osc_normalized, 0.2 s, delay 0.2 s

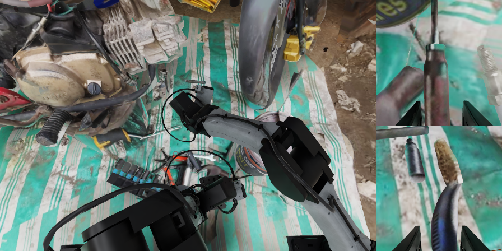R 479 2 62, 66 -21 -72, -28 -96 3, 35. L 190 -51 21, 32 -49 -81, -94 -22 -25, 37. Camera 133 76 715, 39 -2 -92, -3 -100 1

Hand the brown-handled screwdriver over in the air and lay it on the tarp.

[0.000, 0.000, 0.000, 0.000, 0.000, 0.000, 0.26, 0.000, -0.001, -0.007, -0.004, -0.005, -0.005, 1.00]
